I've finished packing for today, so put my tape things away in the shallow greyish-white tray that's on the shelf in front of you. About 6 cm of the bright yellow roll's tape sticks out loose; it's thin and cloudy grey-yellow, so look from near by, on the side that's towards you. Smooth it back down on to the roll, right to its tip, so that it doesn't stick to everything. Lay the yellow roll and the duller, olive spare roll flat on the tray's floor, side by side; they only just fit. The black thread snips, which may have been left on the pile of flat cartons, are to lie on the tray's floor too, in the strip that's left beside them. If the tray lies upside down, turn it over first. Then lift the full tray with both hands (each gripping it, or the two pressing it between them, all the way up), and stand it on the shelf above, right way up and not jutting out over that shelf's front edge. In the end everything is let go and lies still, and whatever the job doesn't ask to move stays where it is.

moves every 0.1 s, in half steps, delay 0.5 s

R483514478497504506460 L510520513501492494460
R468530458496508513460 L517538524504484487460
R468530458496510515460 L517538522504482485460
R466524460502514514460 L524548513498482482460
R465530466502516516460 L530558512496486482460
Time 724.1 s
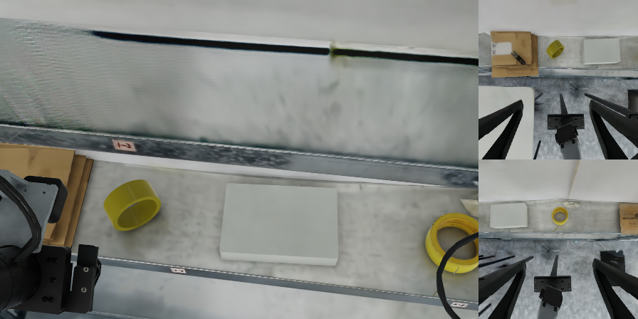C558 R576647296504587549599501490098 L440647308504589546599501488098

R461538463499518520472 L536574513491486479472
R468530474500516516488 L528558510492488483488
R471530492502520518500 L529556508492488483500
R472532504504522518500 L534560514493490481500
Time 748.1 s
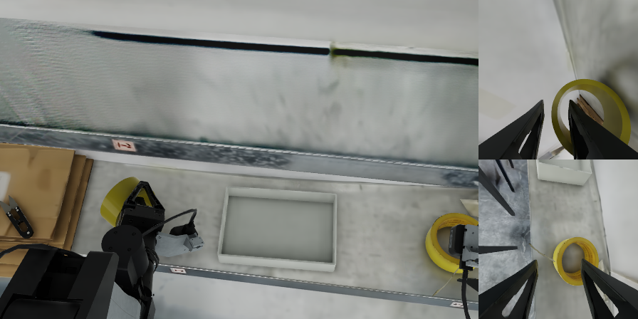C558 R580708330454583531518475595063 L449704363493522597462590477037

L484502500501474490508
L484504502502464486500
L490508501502460484500
L492506503500468486500
L489502506501478490500
L489498510503486492500
L495500509501492494500
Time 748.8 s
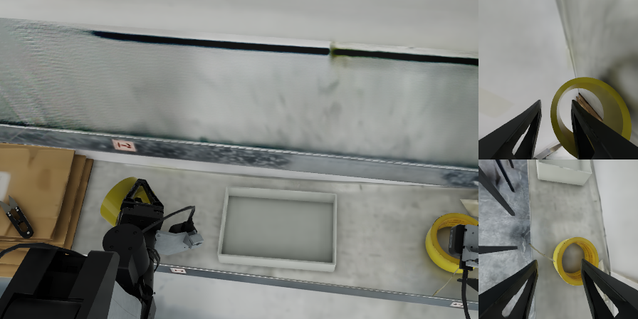C558 R580708330454583531518475595063 L448704364489522597465590475045

L499504504499494496500
L500504500
L500506498
L499506496
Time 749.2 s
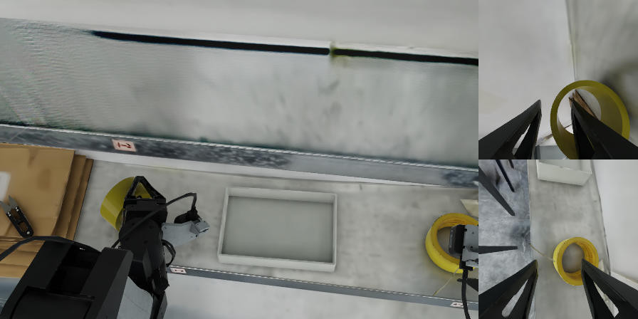C558 R580708330454583531518475595063 L447704365478522595472592472045

L499506496
L500504498
L502504498
hold
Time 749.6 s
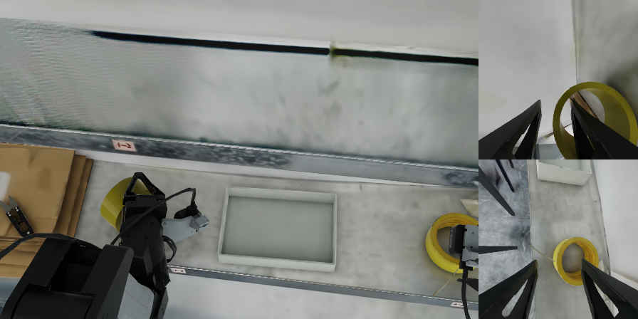C558 R580708330454583531518475595063 L447704367477521595474593473045

hold
hold
hold
hold
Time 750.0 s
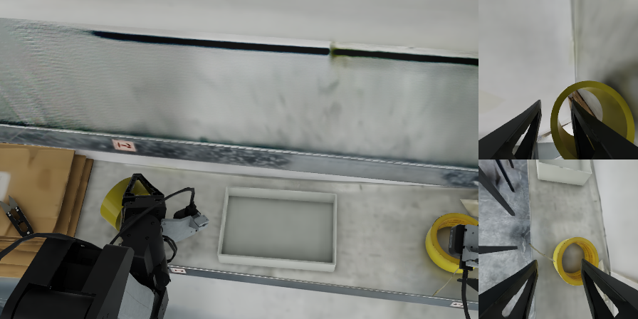C558 R580708330454583531518475595063 L446704366475522594475593472045

L502500500500502500460
L502500500500502500460
L502500500500502500478
L502502500498502500485
L502500500500502500485
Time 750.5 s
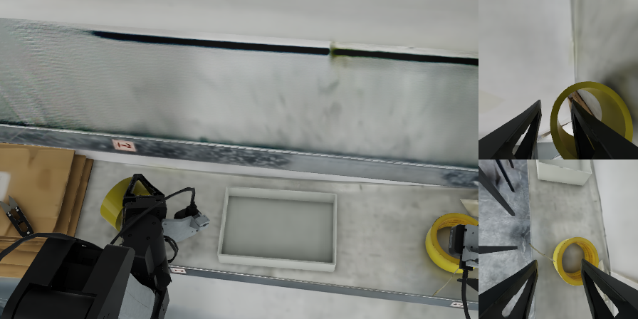C558 R580708330454583531518475595063 L447704366475522594475593472045

L502500500500502500485
L502490500
L502482500
L502484488494492487490
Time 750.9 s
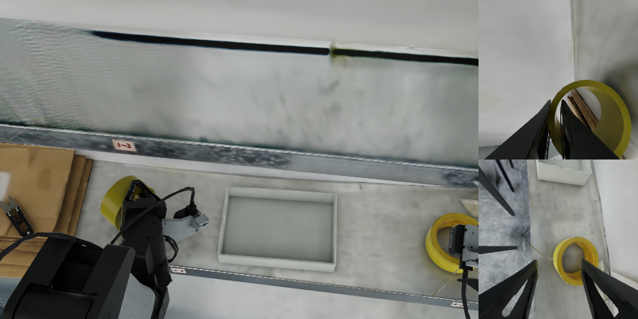C558 R580708330454583531518475595063 L446704366474522594475593472016

L501486476489480475490
L507472465495472462490
L510458456504464455490
L516452452510462452490
L519446449514460452490
L520438453518456451490
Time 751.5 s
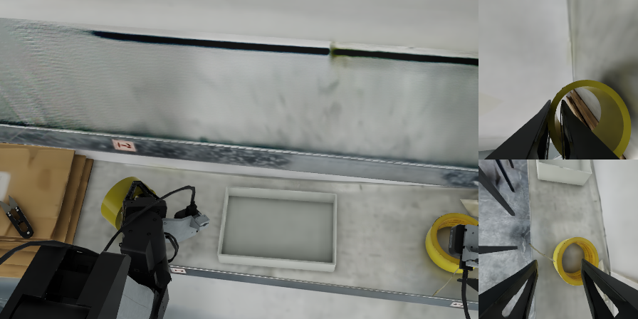C558 R580708330454583531518475595063 L447705365474528593477591466016

L521430457521454449490
L524424467525454448490
L527422472529454446490
L534434481527454446490
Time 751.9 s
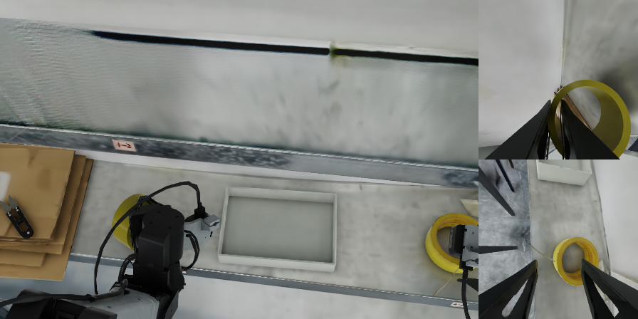C558 R580708330454583531518475595063 L451704356470542586497589455016

L539448487525456446490
L544454494525456446490
L546458500523456446490
L551468507519458447490
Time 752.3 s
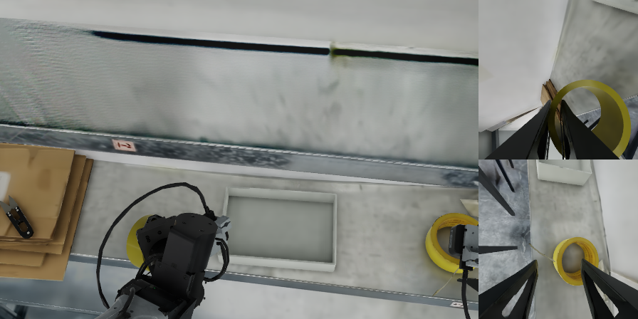C558 R580708330454583531518475595063 L457701346465552578521586453016

L554476513519458445490
L561486520517460445490
L565494522513464446490
L570500525509464446490
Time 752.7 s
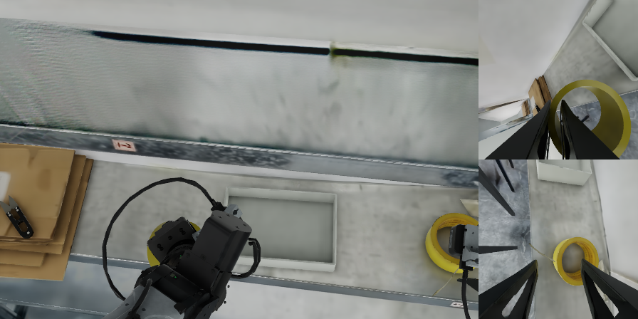C558 R580708330454583531518475595063 L465697342464558573547579461016

L570504525507466449490
L572508527507466449490
L570510525506466451490
L572512527504466451490
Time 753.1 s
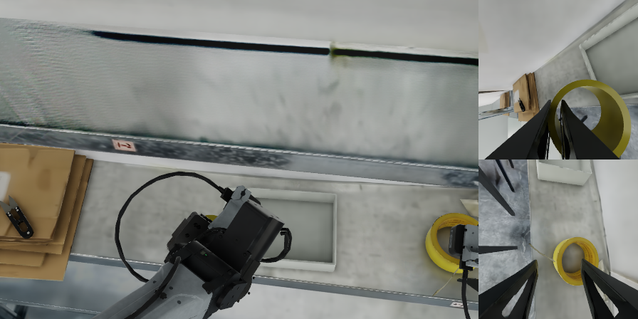C558 R580708330454583531518475595063 L474696342465565568571566473016

L572510529502468453490
L551504521503476465490
L545502518504478469490
L541502517505480473490
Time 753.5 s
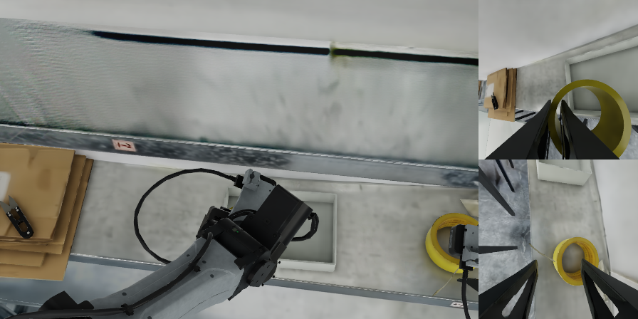C558 R580708330454583531518475595063 L485699345472572563587546486015

L543502521503482473490
L537502517503486477490
L528500516503486479490
L522500515504488483490
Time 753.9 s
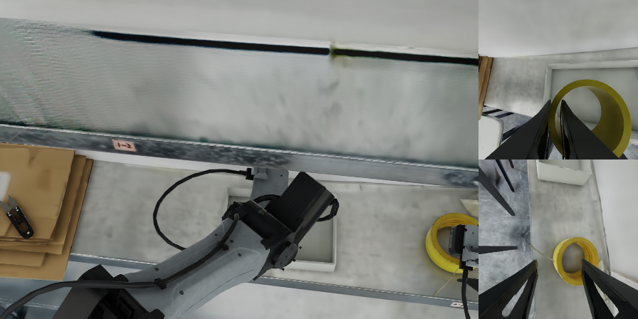C558 R580708330454583531518475595063 L495703348479578558596527498015

L521500519506488483490
L517500520506488485490
L515500520504488485490
L513500520504488487490
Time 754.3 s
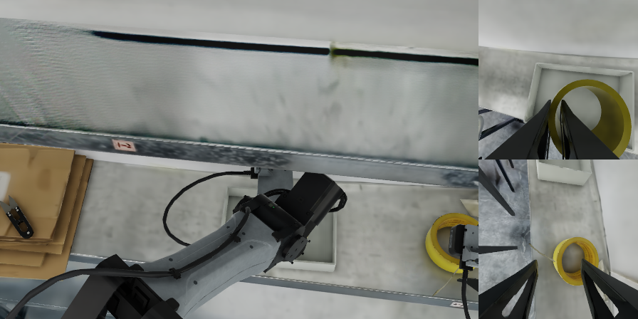C558 R580708330454583531518475595063 L500705350484582556599515506015

L513496520507492489490
L509490519507494493490
L502488516506496497490
L500488516506496499490
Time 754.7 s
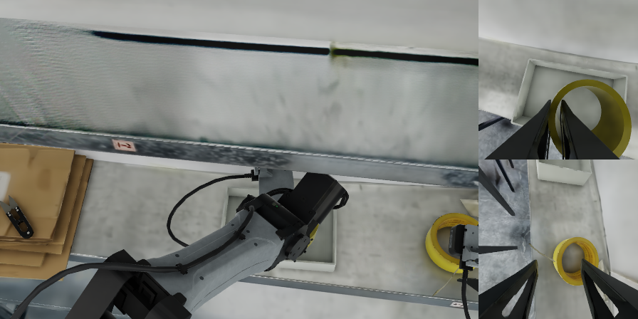C558 R580708330454583531518475595063 L503708350488583554599508511015

L500488516506498499490
L500488516506498499490
L500490514506498501490
L497492510
